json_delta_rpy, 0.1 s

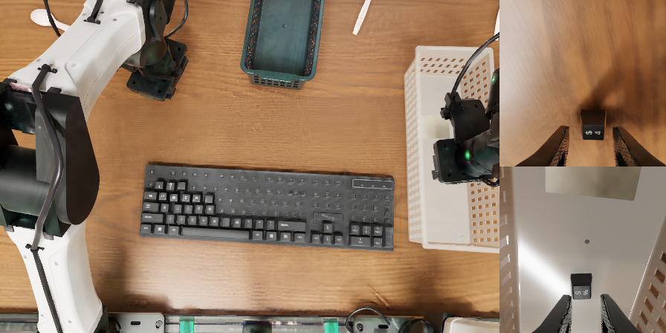R 277 -318 44, 5 -2 -100, 10 -99 3, 20. L 427 168 24, -2 1 -100, 94 -34 -2, 31. Camera 133 3 719, 21 2 -98, 1 -100 -2

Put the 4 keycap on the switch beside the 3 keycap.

{"left": {"position": {"x": -0.3, "y": -0.4, "z": -1.1}, "rotation": {"roll": 0.0, "pitch": 0.0, "yaw": -0.1}}}
